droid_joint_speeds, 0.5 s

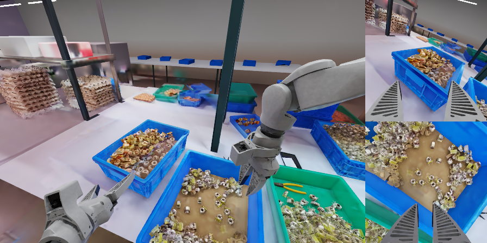R joints 65 -60 -142 -142 38 -49 48, 214 -194 134, 2 5 -100, 97 25 4, 35. L joints 141 -18 -10 -166 -18 31 -11, 212 261 165, 92 0 -38, 13 -94 32, 119. Base. Camera -119 26 594, 87 0 -50, 0 -100 0

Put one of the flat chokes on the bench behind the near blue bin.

[-0.40, 0.29, 0.30, -0.06, 0.16, -0.08, -0.26, 0.70, 0.00, 0.00, 0.00, 0.00, 0.00, 0.00, 0.00, 0.01, 0.000, 0.000, 0.000]
